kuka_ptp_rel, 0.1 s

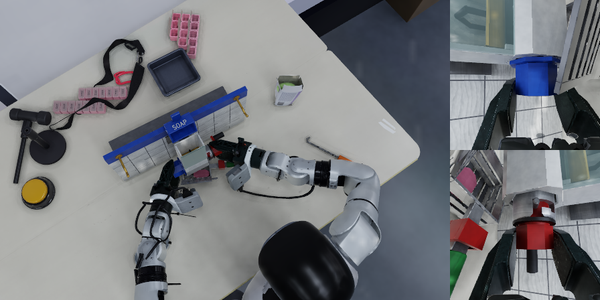R joints -31 -47 47 -9 -24 12 0, 358 -59 82, 79 56 -25, 34 -6 94, 32. L joints -44 49 -48 11 21 -14 -8, 376 54 82, 64 -69 -33, -39 7 -92, 37. Camera 80 115 1139, 23 -17 -96, -59 -81 0

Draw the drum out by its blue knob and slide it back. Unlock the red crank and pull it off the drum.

R: PTP_REL {A1 0.52, A2 -0.77, A3 -0.55, A4 0.11, A5 0.22, A6 -1.02, A7 -0.14}
R: GRIP(0.0)
L: PTP_REL {A1 0.00, A2 0.00, A3 0.01, A4 0.08, A5 0.00, A6 -0.14, A7 0.02}
L: GRIP(0.0)
